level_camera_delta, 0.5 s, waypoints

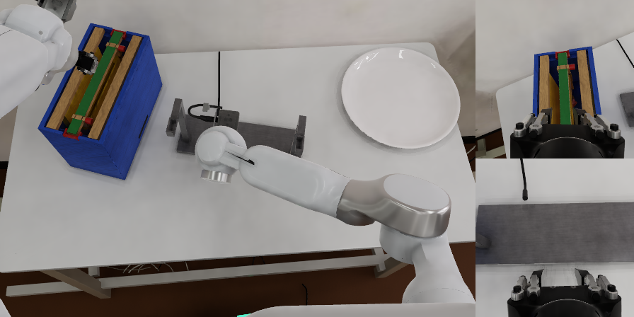R -15 1057 456, 5 95 32, 99 1 -17, 51. L -317 786 560, -4 89 45, 94 19 -29, 36. Camera 1081, 0 91 40, 100 0 0

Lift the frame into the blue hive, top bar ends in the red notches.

R549482513533500495449 L500500500500500500499
